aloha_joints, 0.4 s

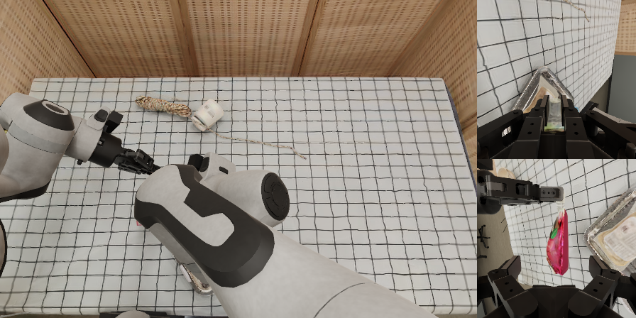R joints 36 -5 19 -148 96 160 -71, 300 172 204, 9 67 -74, -10 -73 -67, 85. L joints 13 11 7 -139 -48 108 14, 397 223 142, -14 -78 -61, -5 -61 79, 15. Camera 152 0 874, 37 3 -93, 7 -100 0
[0.221, 0.186, 0.114, -2.425, -0.839, 1.892, 0.249, 0.17, 0.635, -0.088, 0.324, -2.575, 1.673, 2.799, -1.240, 1.00]

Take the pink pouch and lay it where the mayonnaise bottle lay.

[0.224, 0.179, 0.116, -2.430, -0.838, 1.892, 0.253, 0.00, 0.633, -0.027, 0.329, -2.537, 1.710, 2.804, -1.301, 1.00]
